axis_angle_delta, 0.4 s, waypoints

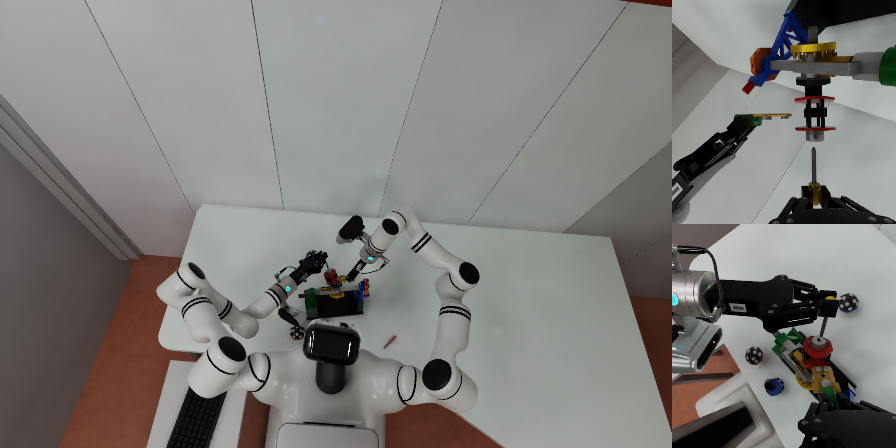R 344 -34 252, -10 30 -95, 84 -49 -24, 14. L 400 62 271, 78 -61 -15, 44 70 -56, 13. Camera -161 6 1423, 51 2 -86, 8 -100 3

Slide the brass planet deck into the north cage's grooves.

right position: 0.0 0.4 -0.2; rotation: 0.36 -0.03 0.93 0.2; gripper: 0.0
left position: 0.0 0.0 0.0; gripper: 0.0
